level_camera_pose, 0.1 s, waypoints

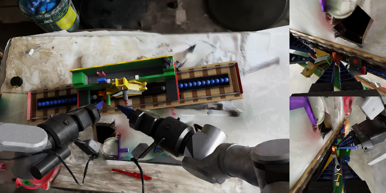R -206 782 189, -84 32 43, -38 -92 -5, 19. L -279 801 210, 34 77 54, -89 44 -8, 14. Camera 855, -16 95 27, 99 17 0
R448696297416532543462408495019 L430700302534577554411544492014

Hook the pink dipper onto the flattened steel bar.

R449695298416532544462407495018 L427695298535577553411546492014
